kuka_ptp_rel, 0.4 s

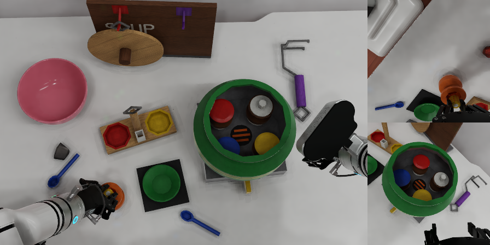R joints 38 51 -149 -120 -132 -46 -154, 339 -247 172, 41 13 -90, 73 -64 24, 61. L joints -18 -78 148 111 150 43 -25, 275 154 75, 34 -33 -88, 70 71 1, 19. Camera 99 11 1040, 31 -1 -95, -4 -100 0

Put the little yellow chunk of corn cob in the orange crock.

R: GRIP(62.0)
L: PTP_REL {A1 0.20, A2 -0.23, A3 0.18, A4 -0.43, A5 0.18, A6 -0.50, A7 0.29}
L: GRIP(12.6)
